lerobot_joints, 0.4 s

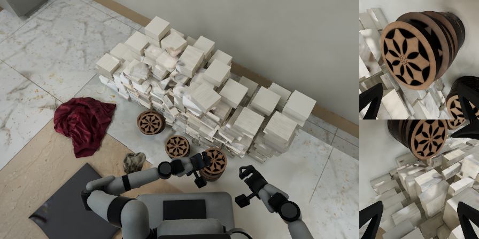R joints -102 126 -116 -139 -47 -23 -29, 227 -262 382, 55 17 -82, 57 64 51, 89. L joints -31 43 -71 -127 -57 3 -49, 319 -88 235, 21 -54 -82, -28 77 -58, 89. Camera 44 42 1382, 41 -2 -91, -2 -100 1
{"right_j1.pos": -102.0, "right_j2.pos": 126.1, "right_j3.pos": -115.7, "right_j4.pos": -138.7, "right_j5.pos": -47.3, "right_j6.pos": -22.7, "right_j7.pos": -28.9, "right_grip.pos": 98, "left_j1.pos": -31.5, "left_j2.pos": 43.4, "left_j3.pos": -70.7, "left_j4.pos": -127.2, "left_j5.pos": -57.3, "left_j6.pos": 2.6, "left_j7.pos": -49.3, "left_grip.pos": 99}

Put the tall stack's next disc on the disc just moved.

{"right_j1.pos": -102.0, "right_j2.pos": 126.1, "right_j3.pos": -115.7, "right_j4.pos": -138.7, "right_j5.pos": -47.3, "right_j6.pos": -22.7, "right_j7.pos": -28.9, "right_grip.pos": 100, "left_j1.pos": -30.8, "left_j2.pos": 42.2, "left_j3.pos": -70.9, "left_j4.pos": -125.6, "left_j5.pos": -57.8, "left_j6.pos": 2.7, "left_j7.pos": -49.5, "left_grip.pos": 100}
